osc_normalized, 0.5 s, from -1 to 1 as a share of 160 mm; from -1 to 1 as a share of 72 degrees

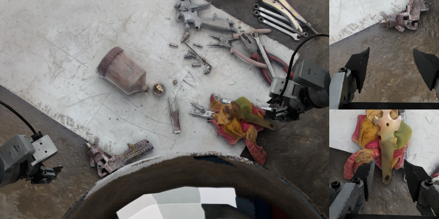R 293 -303 115, 7 38 -92, 87 -48 -13, 37. L 275 237 167, 13 -31 -94, -93 -36 -1, 56. Camera 114 3 1249, 20 -4 -98, -20 -98 0

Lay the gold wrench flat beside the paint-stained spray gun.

[-0.012, -0.016, -0.002, 0.000, 0.000, 0.000, 0.17, 0.007, 0.015, 0.005, 0.000, 0.000, 0.000, -0.23]
